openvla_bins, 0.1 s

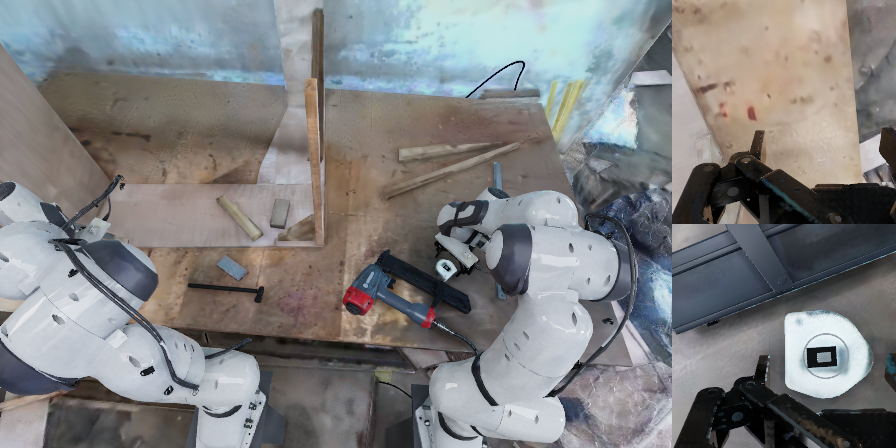R 381 145 1234, -21 67 72, -64 -65 42, 88. L -690 122 1014, -2 54 84, -26 81 -53, 88. Camera 1141, 1 -54 -84

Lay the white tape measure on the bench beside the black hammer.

128 129 129 128 128 128 255 128 128 128 128 128 128 255
